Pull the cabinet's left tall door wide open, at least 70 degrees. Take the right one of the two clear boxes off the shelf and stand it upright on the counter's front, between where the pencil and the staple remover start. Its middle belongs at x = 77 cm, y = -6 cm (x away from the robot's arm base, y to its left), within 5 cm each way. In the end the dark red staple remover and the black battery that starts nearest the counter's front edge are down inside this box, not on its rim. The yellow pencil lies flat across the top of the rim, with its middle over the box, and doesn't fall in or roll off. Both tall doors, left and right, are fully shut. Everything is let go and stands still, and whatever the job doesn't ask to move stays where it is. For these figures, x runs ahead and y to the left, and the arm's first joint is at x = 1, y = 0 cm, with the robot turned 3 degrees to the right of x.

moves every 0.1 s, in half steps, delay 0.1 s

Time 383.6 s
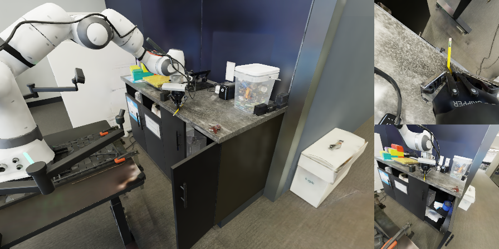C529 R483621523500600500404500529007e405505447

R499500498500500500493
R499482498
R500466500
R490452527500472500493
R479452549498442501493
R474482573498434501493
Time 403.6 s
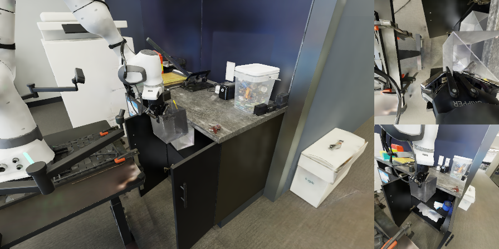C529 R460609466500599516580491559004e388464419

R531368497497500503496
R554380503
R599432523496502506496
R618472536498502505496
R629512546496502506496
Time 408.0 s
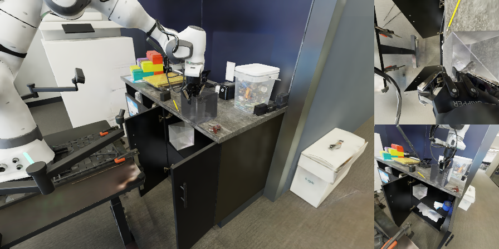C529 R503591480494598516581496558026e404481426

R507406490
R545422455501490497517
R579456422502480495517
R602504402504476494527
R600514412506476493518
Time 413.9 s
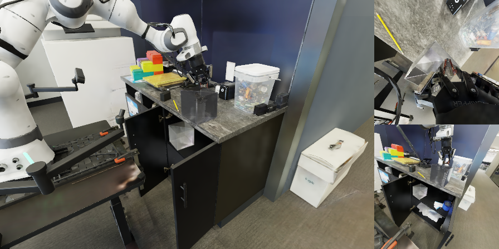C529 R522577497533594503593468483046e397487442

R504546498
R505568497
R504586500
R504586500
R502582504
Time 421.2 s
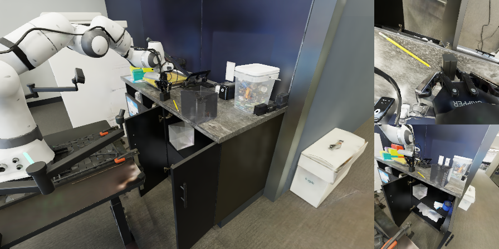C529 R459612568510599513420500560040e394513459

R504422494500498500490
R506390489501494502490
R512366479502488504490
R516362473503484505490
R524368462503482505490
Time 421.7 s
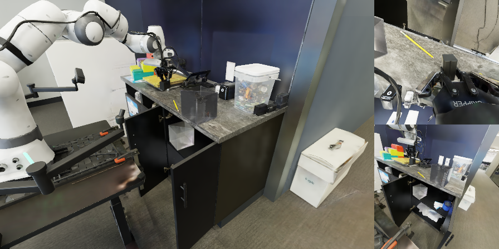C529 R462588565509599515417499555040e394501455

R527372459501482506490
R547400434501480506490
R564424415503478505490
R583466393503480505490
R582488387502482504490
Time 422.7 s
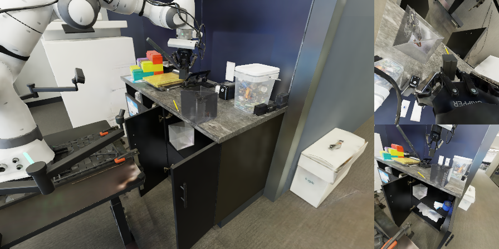C529 R496561518495598517404491525040e406487431

R574530408500482504490
R551532439501488502490
R533524463501492502490
R509508491
R504500500
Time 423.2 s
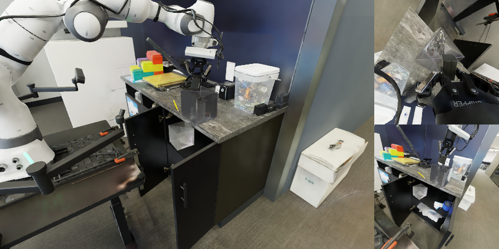C529 R510569500490598517402487514040e414495426

R501496502
R500494500
R500496500
hold
hold
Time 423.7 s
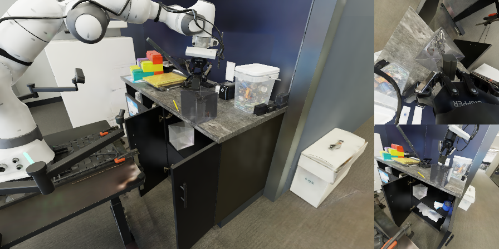C529 R510568500490598517402487514040e415496426

hold
R502508499
R503518497
R504544498
R505562497501498497490
R504578500
R503580501
R503582501
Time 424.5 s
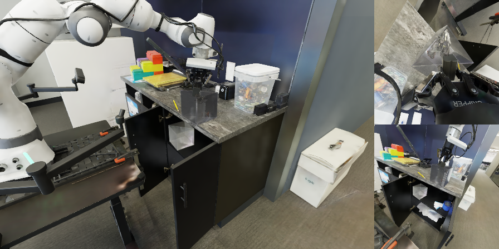C529 R510582500490598517402488513040e416498426

R503582501
R503580501
R503576501
R504562500
R504550500
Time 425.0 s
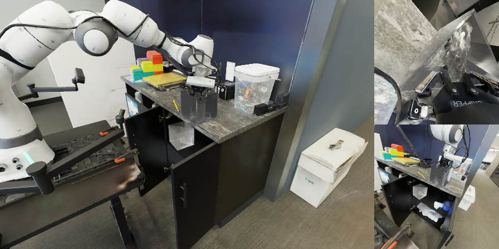C529 R510603500490598517402488513040e418505427

R503528501
R503518501
R503512501
R504510500
R503506501
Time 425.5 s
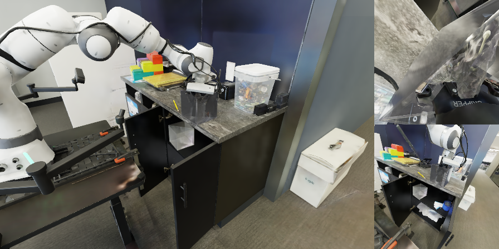C529 R510609499490598517402488513040e419509427

hold
R503500501500500500514
R503498501500500500509
R502500499500500500509
hold
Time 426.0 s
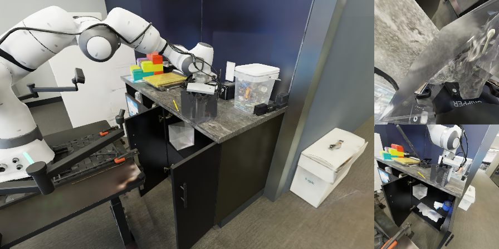C529 R511609500490598517402488513048e420510427

R500504500
hold
hold
hold
hold
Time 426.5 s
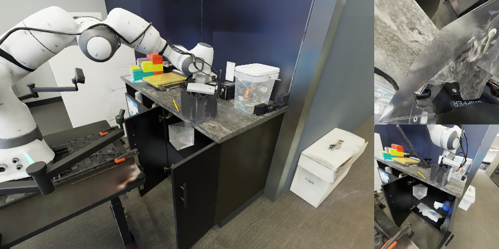C529 R511610500490598517402488513049e419509427

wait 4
R500484500
R498468501
R497430499
R497406497
R495390498
R495390498
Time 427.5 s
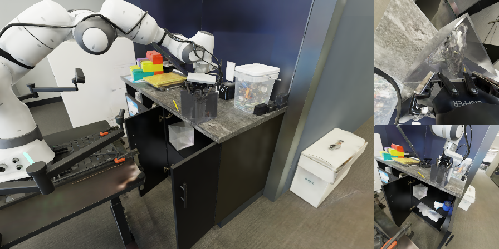C529 R511594500490598517402488513049e417503427

R474408525497496499500
R452424553495492498500
R424464588491486495492
R414488599490484493492
R412512600490482492490
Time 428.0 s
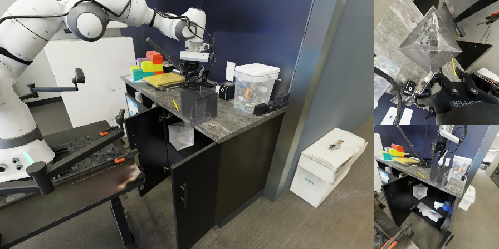C529 R499575513491599513401490505043e411495432

R417516598491480491500
R430554583490480492493
R448592568491480491500
R475624540491480491500
R487622524493482490500
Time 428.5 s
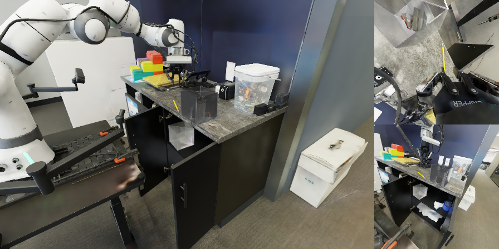C529 R480589536496600503401497486034e405499444

R496584511495488494500
R498554510498492496500
R502516504
R504502498
hold
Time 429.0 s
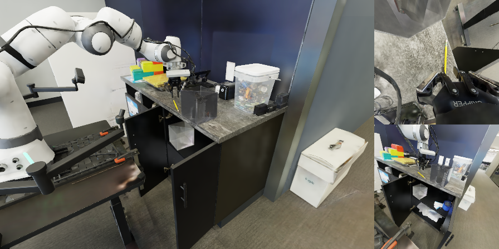C529 R478606538499600500402499478034e405508449

hold
hold
R498510501
R498520501
R497540503501498497495
R498554505501498497495
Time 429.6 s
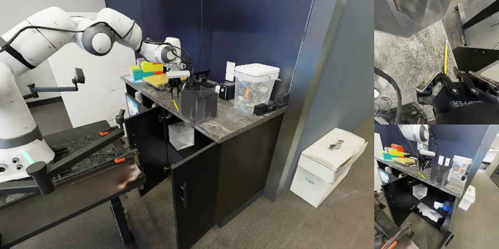C529 R478609538499600500403499477033e405509449

R498550505499498498490
R502538504500500500493
R503522503
R501520502
R501516502
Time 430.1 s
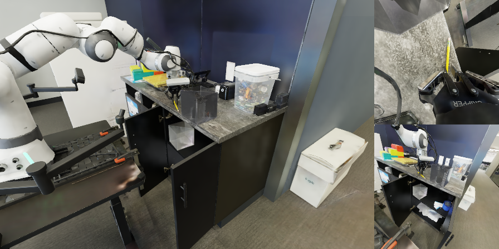C529 R477619539500600500403500477022e406515450

R502510504
R503504503
R501502502
R500504500
hold
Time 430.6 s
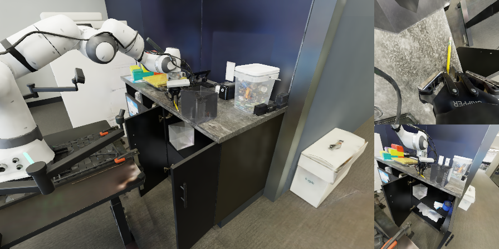C529 R478621539500600500403500477022e406516450

R501500502500500500478
R501500502500500500478
R500500500500500500483
R500500500500500500493
R500500500500500500493
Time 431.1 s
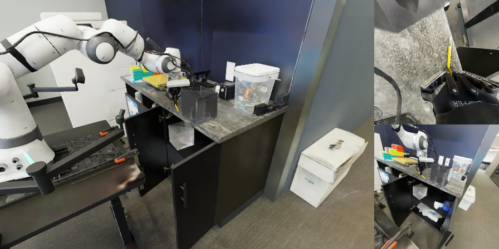C529 R478621539500600500403500477007e406516450

R500500500500500500493
R500486500
R500474500
R501434497
R499408494500496500493
R503382488498490501493
R505376482499486503493
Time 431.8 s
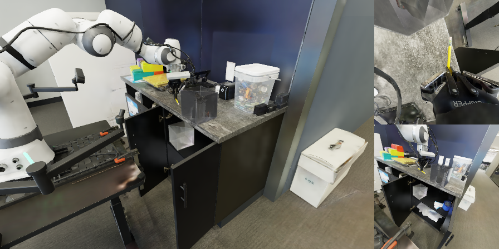C529 R479606539501600500403501474007e405509449

R512374479501486502493
R515374475501486502493
R529392453501484502493
R546408437501482502493
R568450414501482502493
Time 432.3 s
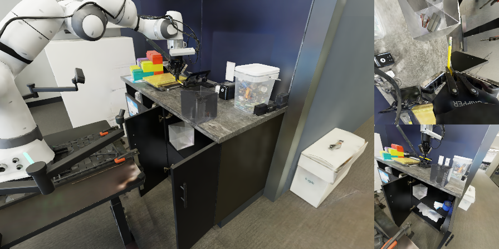C529 R484575531501600500408501461007e404495442

R572476403499484503493
R576500403500484500493
R576504403500484500493
R569518411500486500493
R563530418500486500493
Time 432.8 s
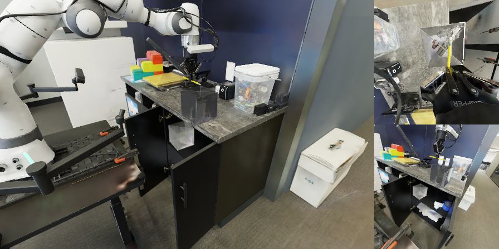C529 R504571505500600499415500448007e410493432

R543534449502490499493
R527528472502494499493
R506512495
hold
hold
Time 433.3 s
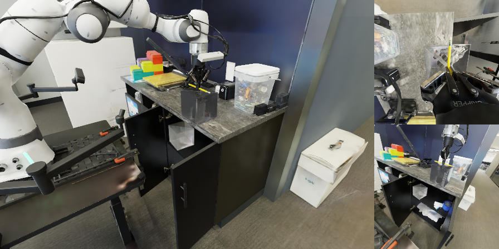C529 R512578495500600500418500442007e414496428

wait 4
R500504500
R500510500
R501516502
R503518503
R503514501
R503506501
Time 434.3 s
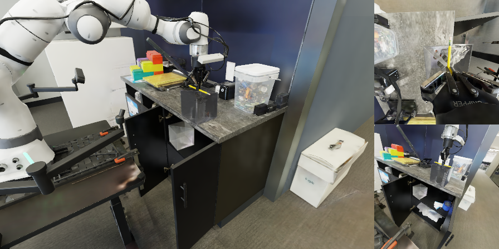C529 R512580495500600500419500442007e414497428

hold
hold
R503502501500500500515
R503500501500500500515
R500500500500500500514
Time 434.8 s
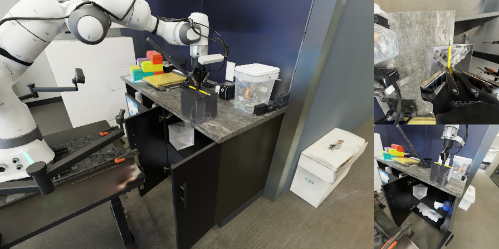C529 R513581495500600500419500442013e414497428

hold
hold
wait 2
R500484500
R500468500
R499454459500502500500
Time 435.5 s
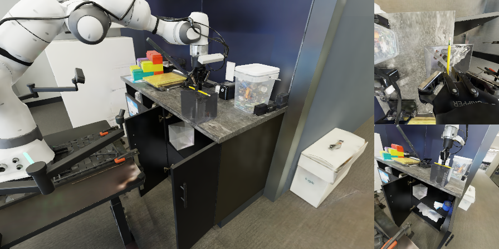C529 R513579495500600500419500442022e414495427

R497456418500506500500
R495478366501510502493
R493498351503512501493
R492512349502512499491
R493508351502512499500
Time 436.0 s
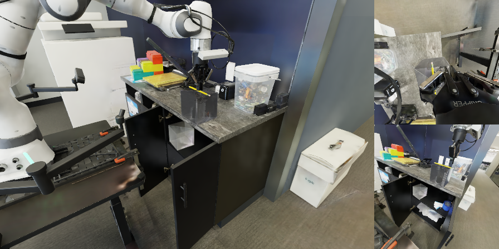C529 R512572467500600499414499449014e408480414

R493504351502512499493
R495504350502510499500
R495536359502512499493
R495562370502514499500
R498610410502514499500
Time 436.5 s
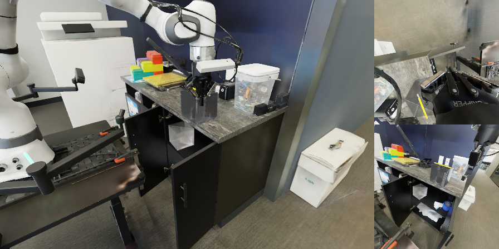C529 R511577427499600499409499459004e402471401

R502636442502512499500
R504654472502512499500
R507654472501512497500
R504640476499510498490
R503632483499508498497
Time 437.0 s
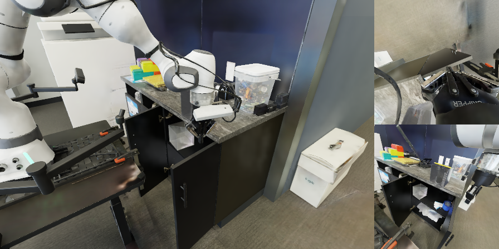C529 R510613413499600500405499470003e412482397

R504608494
R504592500
R495564513
R490548520
R479522527499502498500
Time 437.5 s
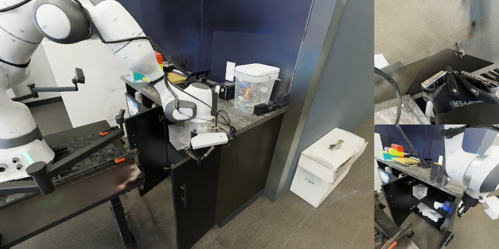C529 R508638414499600500404499472000e421495398

R476506529500502496500
R467498537501504493500
R458498548503506492500
R455500560504518489500
R457500564505530487500e478476552
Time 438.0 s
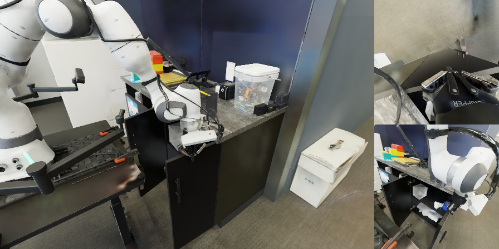C529 R501639423504600501403505477000e419492403

R463500568509536485500e478482558
R468500574510538484500
R478500576512540483500
R485500573514540483500
R495500575520540482500
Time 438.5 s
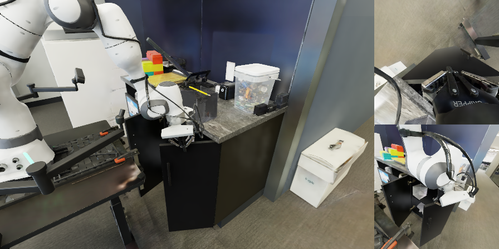C529 R493639441519598506402518512000e415489416

R502502576523540483500
R508512575526538484500
R515518575526538484500
R523528573530536484500
R528532571530534484500
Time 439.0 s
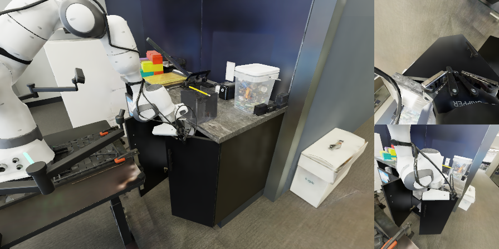C529 R494641460537591517417525550000e415496424

R535532566534532487500
R539530561532530488500
R540524552530526488500
R536520545526522490500
R531510534517516494500
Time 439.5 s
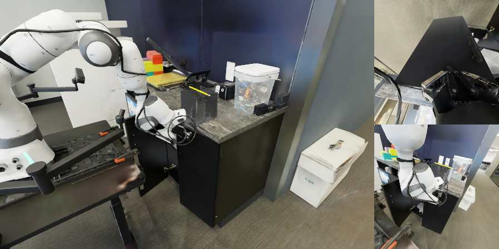C529 R502648475553580528437515576000e422513424

R530502526511510499500e501524511
R522498519507508501500
R518500516506506499500
R510502508504504498500
R511502506504504498500
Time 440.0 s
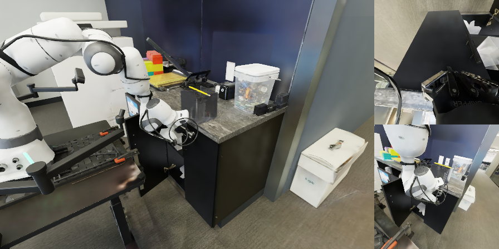C529 R507649480556577530443509582000e423519425

R507500506
R506500504
R505500502
R505500502
R505500502
R505500502
R505500502
R505498502
R505498502
R505498502
R505498502
R505498502
R505498502
R505498502
R505498502
R495492498
R484486494
R447468491500500504500
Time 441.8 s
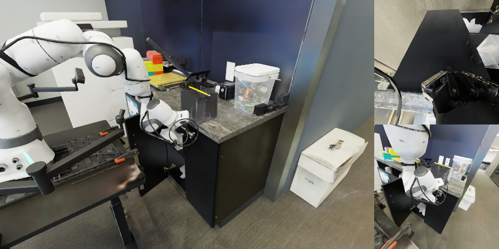C529 R507649481557576530444508583000e422519426

R413460487496500511500
R384444516489500525500
R373440550484498536500
R370434576481500544500
R384442564481502540500
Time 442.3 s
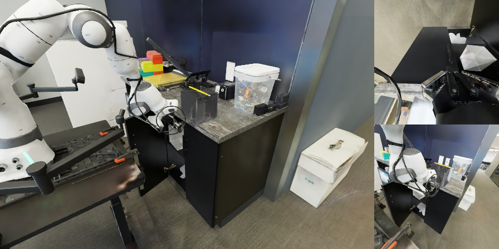C529 R483637488541588526442503581000e411498433

R427472527486504526500
R422476536489514525500e399468558
R447486520494512516500e440480528
R423472542490514520500
R408480558490534522500
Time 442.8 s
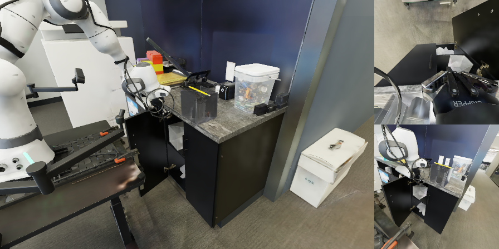C529 R463628502521596516447497585000e382485452

R382474588491548524500
R383484600493554514500
R396500581491560513500
R404498588491562513500
R396492594493562514500e447528524
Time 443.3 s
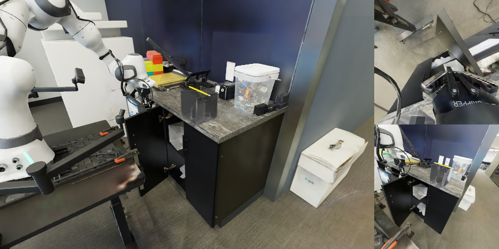C529 R433624526509599505491495599000e360487462

R405506586494558511500e463534524
R417520578494556511500
R458556542494534507500
R490580511497510503500
R523576478
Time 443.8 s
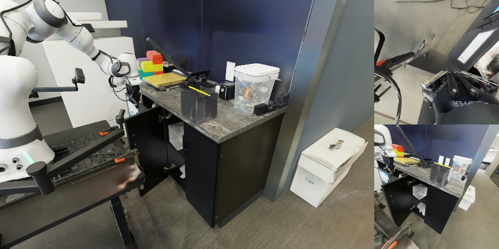C529 R412630546501600500532500595000e351497469

R528552478
R526518475502502499500
R530506469
R541500459505500496500
R549498453506496495500
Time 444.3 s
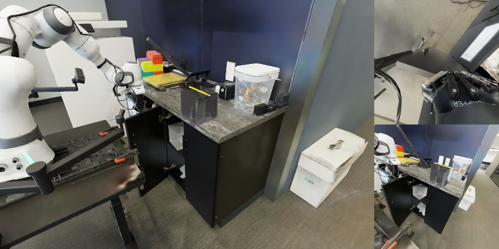C529 R419640541502600501532498595000e355503471

R566500447509482487500
R571500449510470484500
R572500460512464479500
R573500466513460476500
R574508475511460471500
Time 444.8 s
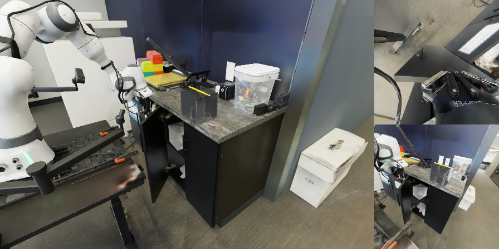C529 R435639532514598513507486599000e363500468

R574514479510462469500
R574526488506464466500
R573532495506464464500
R572534504505466463500
R570532509504468461500
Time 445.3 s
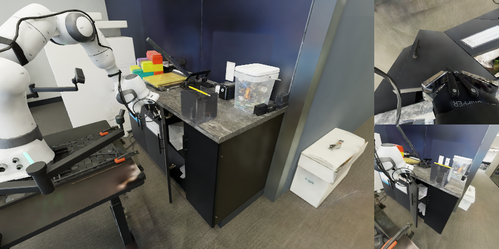C529 R453644531535589528466485593000e379506466

R560526512502474466500
R547524516500480471500
R532512516498486481500
R526502514497490488500
R521498508497492493500
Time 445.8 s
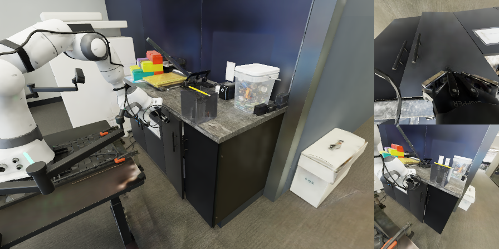C529 R465649534551578537446496584000e389521465

R518498505497494495500
R513504500497496497500e492508506
R511504499497498497500e490508507
R505502497
R505500497
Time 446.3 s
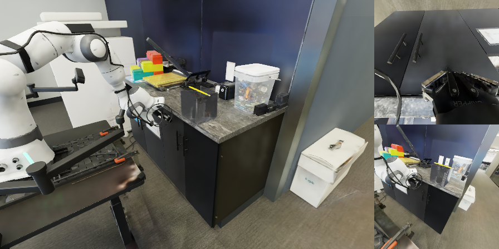C529 R468649536552577537442500581000e388523466

R505500497
R505500497
R505500497
R505500497
R505500497
R505498497
R505498497
R505498497
R505498497
R505498497
R505498497
R505498497
R505498497
R496490491499498503514
R488482484499498507509
R466464465497498517531
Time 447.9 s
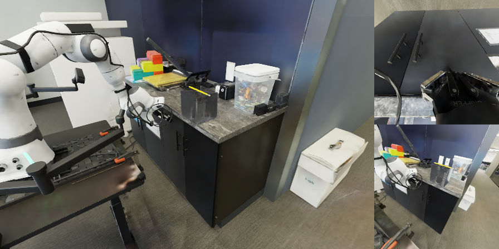C529 R469648536551577537442499581008e388520464

R444454451494496525523
R432444443493494528540
R434446442493494528538
R449464455494496520537
R462478471496498515528
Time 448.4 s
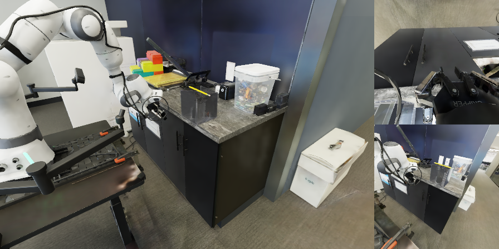C529 R457636525534587535440491580048e394499454

R479496488499500507518
R488502492499500503508
R491502495
R489504496
R490504493
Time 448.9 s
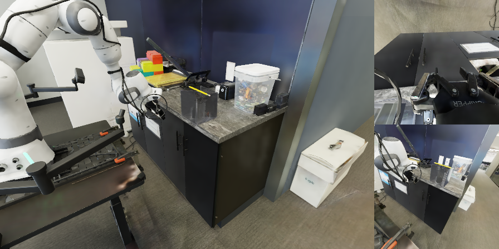C529 R455634523530589535440489579071e394494451

R492504493
R494500496
R496498500
hold
hold
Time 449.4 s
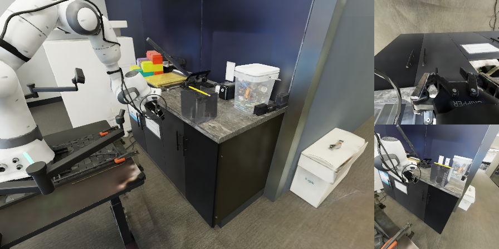C529 R454634522530589534440489580071e394494451

hold
hold
hold
hold
hold
